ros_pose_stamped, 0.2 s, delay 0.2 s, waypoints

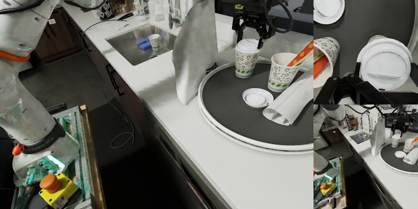R 770 -52 152, 2 0 -100, -19 98 -1, 78. Camera 258 -495 473, 20 71 -67, 90 -40 -16
pose: {position: {x: 0.7698, y: -0.0517, z: 0.1525}, orientation: {x: -0.095, y: 0.995, z: -0.002, w: 0.010}}
gripper: {position: 0.0779}

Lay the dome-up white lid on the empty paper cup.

pose: {position: {x: 0.7670, y: -0.0505, z: 0.1460}, orientation: {x: -0.099, y: 0.995, z: 0.002, w: 0.018}}
gripper: {position: 0.0532}
